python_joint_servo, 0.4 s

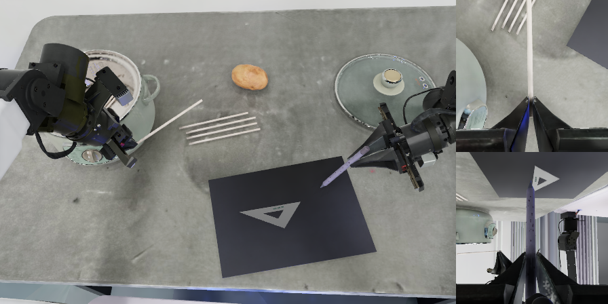R joints -2 117 86 -87 -61 58, 316 -159 138, -21 88 -42, -97 -23 1, 9. L joints -4 83 73 -60 14 40, 319 242 169, 27 -28 -92, -72 -70 0, 3. Camera -3 6 720, 49 9 -87, 7 -100 -7
right.servo_j([-0.029, 2.038, 1.499, -1.514, -1.058, 1.007])
right.gripper.move(0.009)
left.servo_j([-0.072, 1.451, 1.275, -1.055, 0.250, 0.698])
left.gripper.move(0.003)

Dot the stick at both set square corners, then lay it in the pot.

right.servo_j([-0.029, 2.038, 1.499, -1.513, -1.058, 1.007])
right.gripper.move(0.000)
left.servo_j([0.087, 1.527, 1.390, -1.094, 0.234, 0.657])
left.gripper.move(0.000)
